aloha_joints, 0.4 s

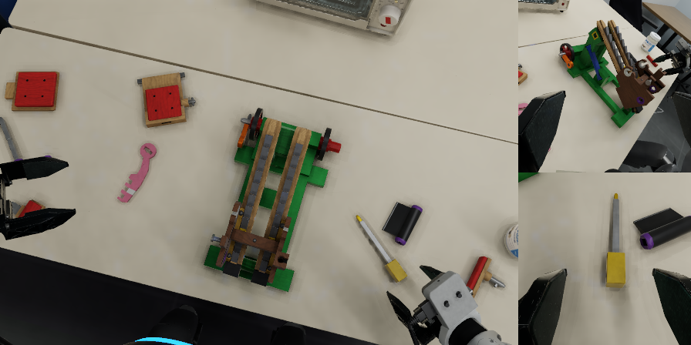R joints -68 -107 113 -4 76 -31 36, 223 -251 56, 51 58 -63, 75 -66 -1, 62. L joints 5 78 54 -2 -67 67 -71, 223 226 218, 47 -85 -25, -71 -53 46, 81. Camera 143 -40 808, 25 6 -97, 23 -97 0
[0.088, 1.366, 0.943, -0.040, -1.174, 1.169, -1.242, 0.99, -1.179, -1.863, 1.967, -0.071, 1.323, -0.546, 0.636, 0.75]

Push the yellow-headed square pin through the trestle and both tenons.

[0.088, 1.366, 0.943, -0.040, -1.174, 1.169, -1.242, 1.00, -1.147, -1.866, 1.999, -0.044, 1.388, -0.580, 0.637, 0.76]
